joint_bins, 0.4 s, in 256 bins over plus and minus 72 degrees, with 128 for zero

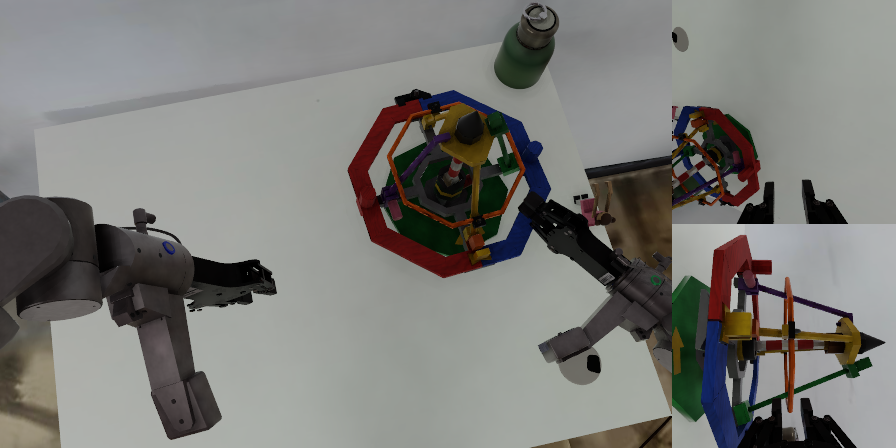R joints 54 83 -113 -101 -28 0 -55, 398 -278 121, 83 56 -1, 2 -1 100, 18. L joints -119 56 117 -114 -8 -36 -52, 336 85 223, -1 -46 -89, -2 89 -46, 25. Camera 156 33 960, 31 -6 -95, -21 -98 0

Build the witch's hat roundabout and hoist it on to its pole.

127 130 127 128 127 127 126 67 128 128 128 128 128 128 128 95
